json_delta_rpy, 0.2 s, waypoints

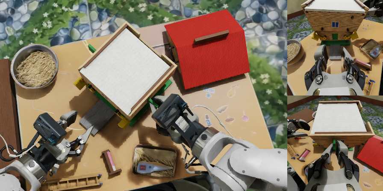R 349 -43 123, 72 59 -36, 63 -78 0, 6. L 339 131 86, 62 -74 -26, -77 -64 0, 46. Camera 164 8 949, 25 -4 -97, -14 -99 0

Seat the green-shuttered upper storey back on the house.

{"right": {"position": {"x": 1.9, "y": 1.8, "z": 0.2}, "rotation": {"roll": -0.5, "pitch": 0.4, "yaw": 0.0}, "grip": 0.00}, "left": {"position": {"x": 0.3, "y": 0.0, "z": 0.0}, "grip": 0.37}}
